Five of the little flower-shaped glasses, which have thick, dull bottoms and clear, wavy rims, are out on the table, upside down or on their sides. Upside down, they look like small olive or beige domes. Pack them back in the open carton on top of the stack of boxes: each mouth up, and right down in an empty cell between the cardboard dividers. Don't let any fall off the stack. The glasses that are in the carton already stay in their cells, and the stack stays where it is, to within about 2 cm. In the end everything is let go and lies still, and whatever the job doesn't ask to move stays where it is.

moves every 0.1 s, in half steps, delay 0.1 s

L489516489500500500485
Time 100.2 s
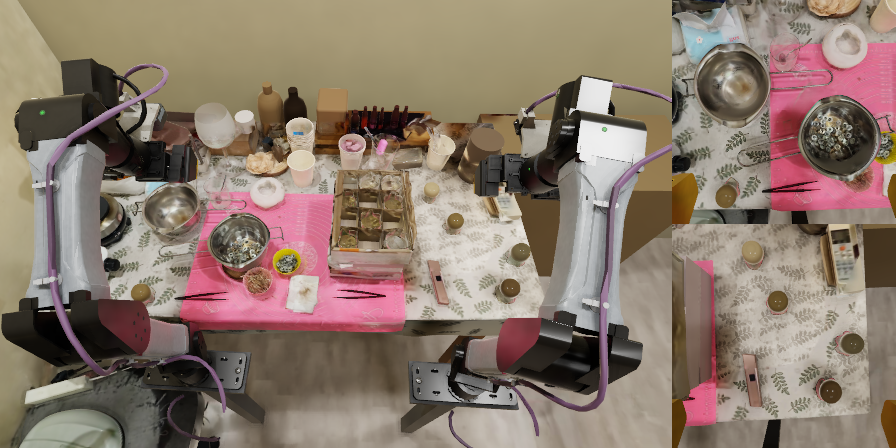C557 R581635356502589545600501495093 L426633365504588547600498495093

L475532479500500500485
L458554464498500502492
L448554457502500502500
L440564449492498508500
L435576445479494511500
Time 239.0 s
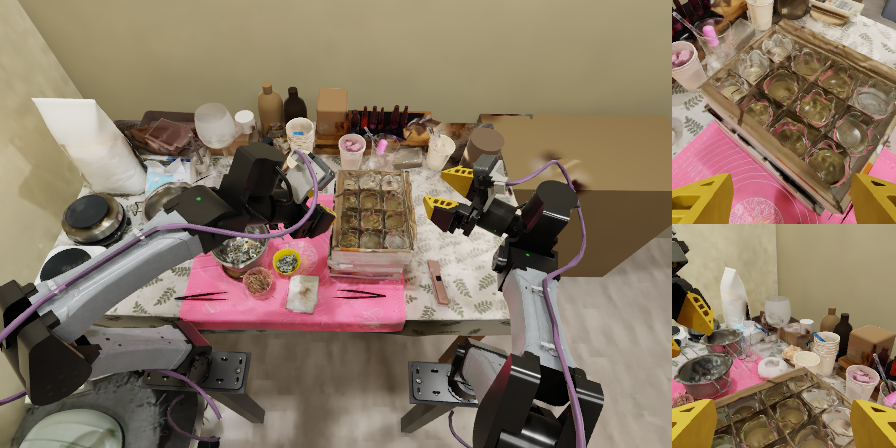C557 R547636359418501558558502581063 L499647357565560548559500420056

done
